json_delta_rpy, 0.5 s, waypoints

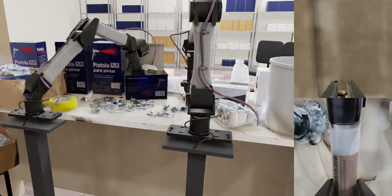R 276 -260 58, -4 -1 -100, 0 -100 1, 18. L 500 33 64, 34 -19 -92, -90 -34 -26, 8. Camera -741 -349 392, 92 26 -30, 27 -96 0

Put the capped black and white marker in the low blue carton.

{"right": {"position": {"x": 2.4, "y": 2.6, "z": 19.1}, "rotation": {"roll": 0.1, "pitch": -1.3, "yaw": -0.1}, "grip": 0.14}, "left": {"position": {"x": -4.2, "y": 1.7, "z": -31.4}, "rotation": {"roll": 0.8, "pitch": 2.5, "yaw": 0.1}, "grip": 0.25}}
